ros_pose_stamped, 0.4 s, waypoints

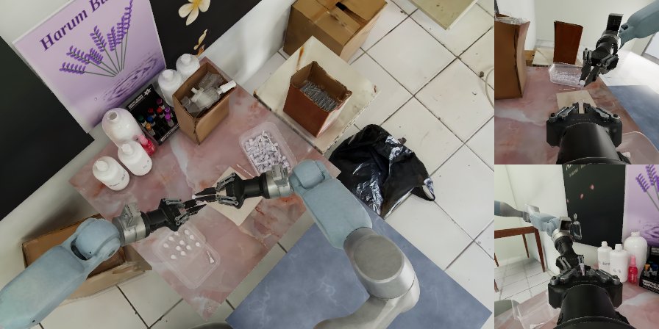R 476 -287 170, 32 93 -17, 94 -33 -9, 9. L 469 -289 103, 2 -86 -51, -98 -11 16, 12. Camera 213 -298 1233, 26 -13 -96, -44 -90 0
right_pose: {position: {x: 0.4756, y: -0.2865, z: 0.1698}, orientation: {x: -0.640, y: -0.417, z: -0.507, w: 0.399}}
right_gripper: {position: 0.0093}
left_pose: {position: {x: 0.4688, y: -0.2894, z: 0.1034}, orientation: {x: 0.674, y: -0.548, z: 0.319, w: 0.378}}
left_gripper: {position: 0.0117}

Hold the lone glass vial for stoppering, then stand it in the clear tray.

right_pose: {position: {x: 0.4738, y: -0.2758, z: 0.1636}, orientation: {x: -0.641, y: -0.417, z: -0.505, w: 0.401}}
right_gripper: {position: 0.0000}
left_pose: {position: {x: 0.4691, y: -0.2895, z: 0.1035}, orientation: {x: 0.674, y: -0.548, z: 0.320, w: 0.378}}
left_gripper: {position: 0.0000}
